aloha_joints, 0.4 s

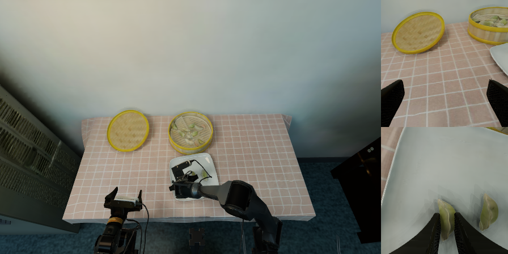R joints 66 120 -73 -41 44 73, 257 45 26, 47 -1 -88, 33 -92 19, 16. L joints -5 -1 1 1 25 3, 171 283 139, 92 -5 -38, -10 -99 -11, 99. Camera -90 0 1005, 57 1 -82, -2 -100 -2
[-0.093, -0.021, 0.017, 0.015, 0.444, 0.056, 1.00, 1.152, 2.086, -1.274, -0.714, 0.763, 1.274, 0.16]

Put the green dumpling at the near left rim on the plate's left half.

[-0.093, -0.021, 0.017, 0.015, 0.444, 0.056, 1.00, 1.156, 2.086, -1.292, -0.722, 0.774, 1.286, 0.12]
